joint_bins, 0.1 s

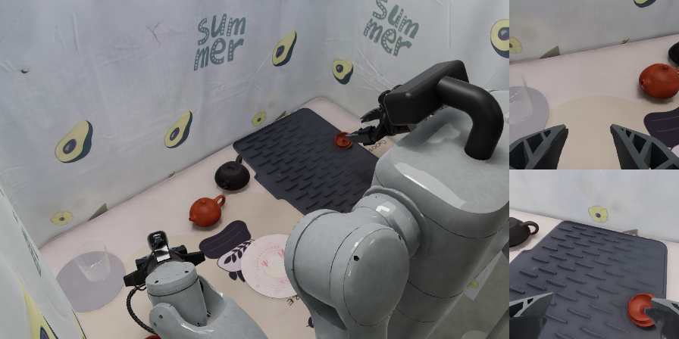R joints -117 -79 125 -135 -2 48 49, 360 -307 148, 80 21 -56, 26 -96 1, 79. L joints 117 -75 -121 -132 1 49 -48, 366 293 140, 77 -25 -59, -32 -95 -1, 35. Camera -182 495 928, 55 -45 -70, -65 -76 -1

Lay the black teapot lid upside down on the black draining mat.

129 128 128 128 128 128 128 255 125 131 130 130 128 127 126 87
